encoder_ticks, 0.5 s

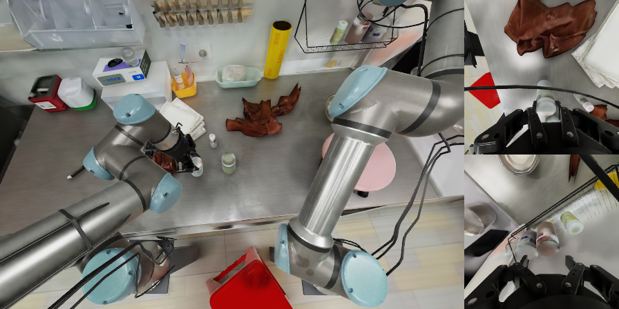R joints 69 -39 29 -112 -95 6, 920 -539 332, 46 -28 -84, 48 87 -2, 87. L joints 54 -104 137 -133 -104 53, 335 145 129, -1 -29 -96, 100 0 -1, 43. Camera 77 10 746, 43 1 -90, 1 -100 0
2837,1606,2375,770,962,2121,87,2659,861,3611,539,866,2648,43

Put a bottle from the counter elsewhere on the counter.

2837,1606,2375,770,962,2121,88,2696,920,3667,395,812,2677,3
